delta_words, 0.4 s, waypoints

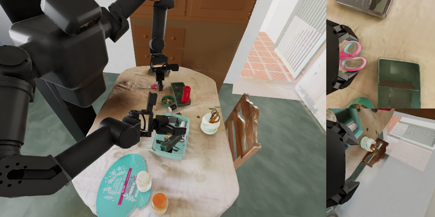R 94 516 393, 98 18 9, 17 -50 -85, 107. L -21 695 872, -1 100 0, 20 0 -98, 89. Camera 695, 1 73 69, 100 -1 0

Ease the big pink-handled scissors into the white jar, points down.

R right 0 tipaway 0 close 1 L right 1 up 80 tipaway 0 close 40
